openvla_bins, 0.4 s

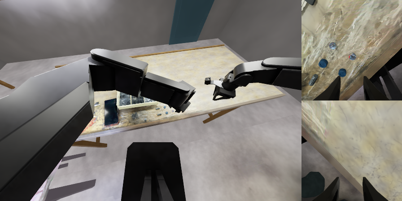R 367 -21 480, 0 51 86, 41 -79 47, 31. L 132 46 482, -2 51 86, 72 60 -35, 31. Base. Camera 497, 0 -51 -86

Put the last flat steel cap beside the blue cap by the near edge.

128 128 128 128 128 128 82 130 105 95 130 131 128 81 128 128 128
